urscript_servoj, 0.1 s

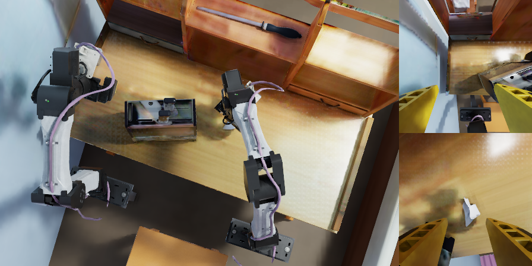R joints 30 120 93 -61 0 54, 348 -71 60, 2 1 -100, -40 -92 -2, 63. L joints 13 76 99 -84 6 12, 271 324 326, 49 1 -87, 0 -100 -1, 94. Camera 12 -63 1507, 17 5 -98, 31 -95 0
servoj([0.5315, 2.0933, 1.6228, -1.0697, 0.0014, 0.9385]) # right
rq_move(84) # right
servoj([0.2334, 1.3290, 1.7227, -1.4612, 0.0994, 0.2113]) # left
rq_move(0) # left

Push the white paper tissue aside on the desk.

servoj([0.5288, 2.0867, 1.6261, -1.1119, -0.0046, 0.9458]) # right
rq_move(82) # right
